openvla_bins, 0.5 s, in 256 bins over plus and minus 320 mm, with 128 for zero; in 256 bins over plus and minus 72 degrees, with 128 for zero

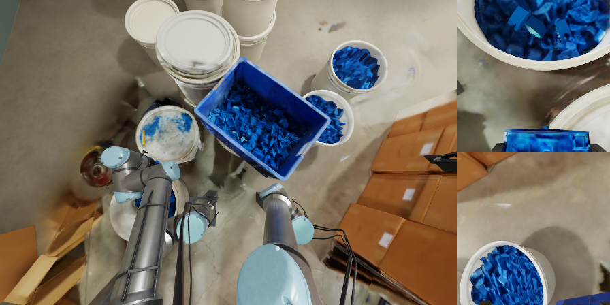R 559 -11 326, 31 2 95, -77 60 23, 87. L -401 84 736, -4 22 97, -82 -57 10, 68. Camera 1308, -1 -13 -99

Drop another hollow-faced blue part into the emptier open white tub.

128 128 128 128 128 128 253 96 174 145 132 130 125 160
